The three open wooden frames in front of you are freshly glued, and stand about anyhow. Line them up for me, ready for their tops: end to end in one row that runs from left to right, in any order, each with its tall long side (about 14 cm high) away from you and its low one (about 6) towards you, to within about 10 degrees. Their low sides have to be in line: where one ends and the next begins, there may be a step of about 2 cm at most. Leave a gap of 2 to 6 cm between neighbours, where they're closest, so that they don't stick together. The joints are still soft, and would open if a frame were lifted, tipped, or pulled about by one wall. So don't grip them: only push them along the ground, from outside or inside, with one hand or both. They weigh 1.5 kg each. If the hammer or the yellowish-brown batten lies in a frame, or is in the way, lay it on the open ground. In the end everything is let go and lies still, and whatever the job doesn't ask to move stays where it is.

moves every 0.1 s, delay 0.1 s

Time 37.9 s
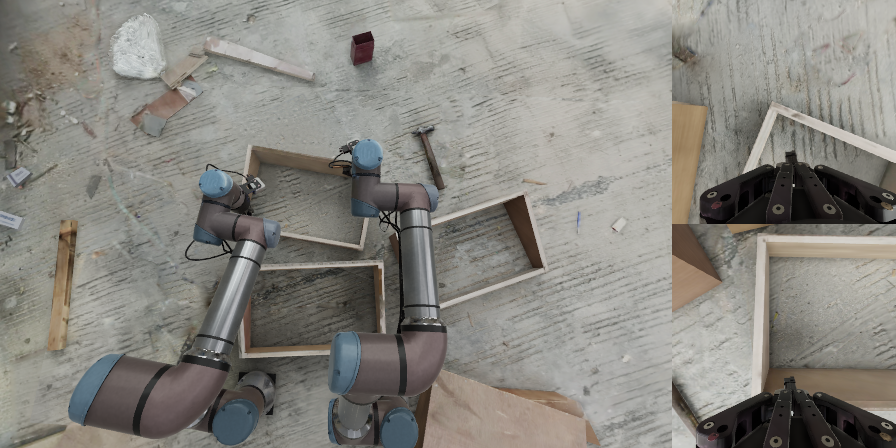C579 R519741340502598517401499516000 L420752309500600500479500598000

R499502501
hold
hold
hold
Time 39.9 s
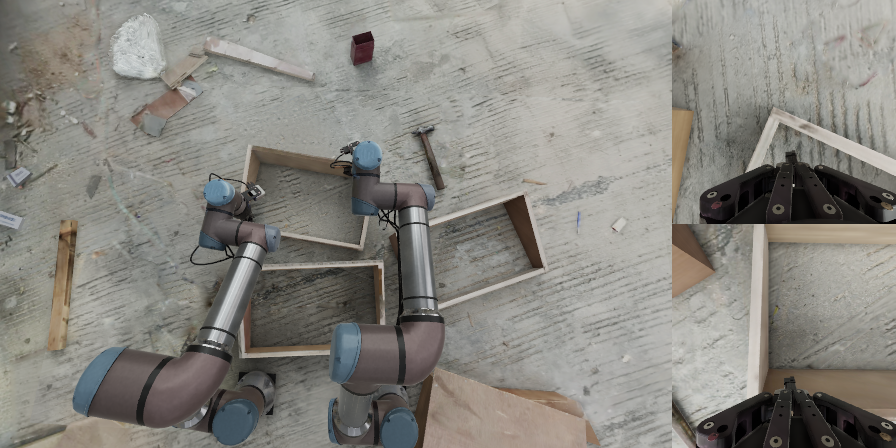C579 R521749343502598518401499516000 L417765307500600500477500597000

R504525505 L493516495
R504524505 L493516495
R504524505 L493516495
R504522507 L490515495500498500500
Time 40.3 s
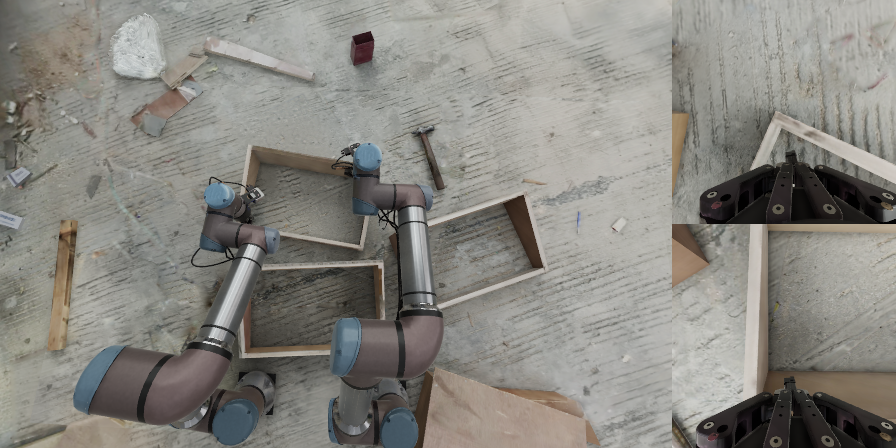C579 R521754344502598518401499516000 L416769306500600500476500597000

R504520508500501501500 L487513494
R503515509 L483510493500497500500
R502509510 L481507493500496500500
R497502510500498501500 L483503489500496500500
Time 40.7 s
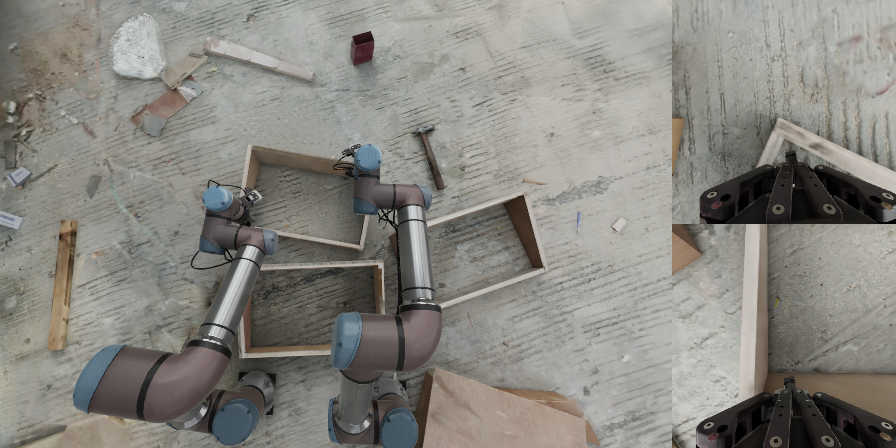C579 R522760346502598518401499516000 L413772304500600500475500597000

R493496509500496501500 L486500485500497500500
R489492508500494501500 L490497482
R484492508500493500500 L492495479
R480494508500492500500 L492496477500498500500
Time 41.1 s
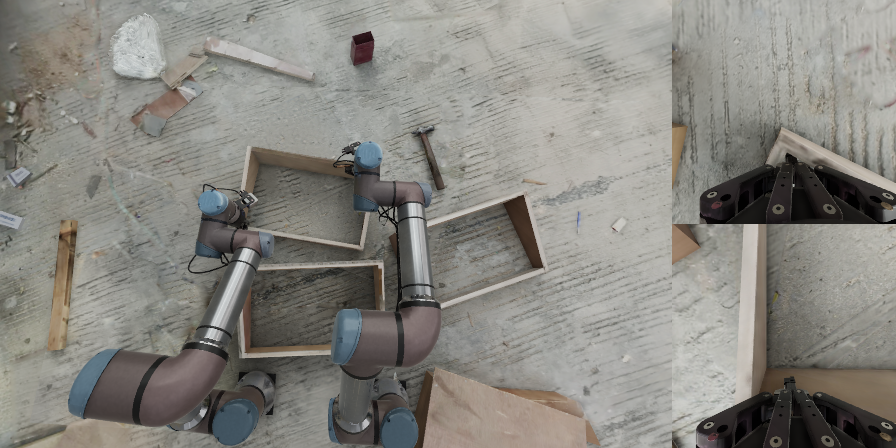C579 R521759348501598518401498514000 L410773301500600499472500596000

R479496508501492500500 L492497476
R478497508501491500500 L492498475
R478498508501491500500 L492499476500498500500
R477498508501492500500 L492499477500497500500
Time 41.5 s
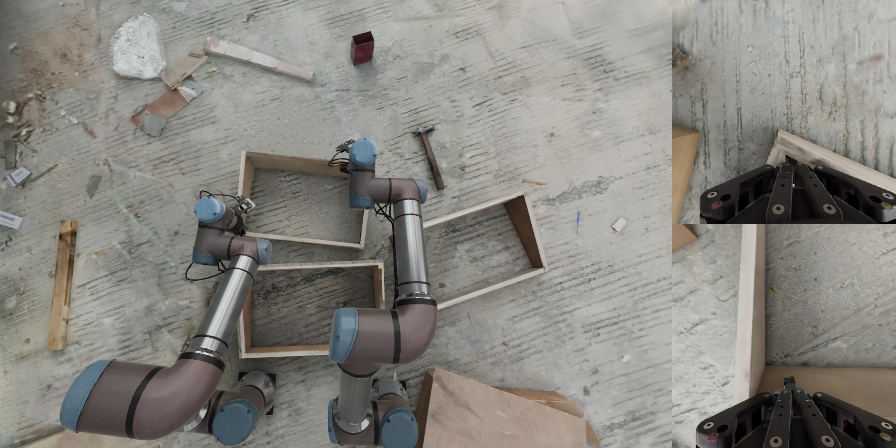C579 R516758350500598518400498507000 L408773295500600499471500596000

R477498508500492500500 L491499478
R476498508500492500500 L490499479
R476498508500493500500 L490499480500497500500
R476498507501493500500 L489499482
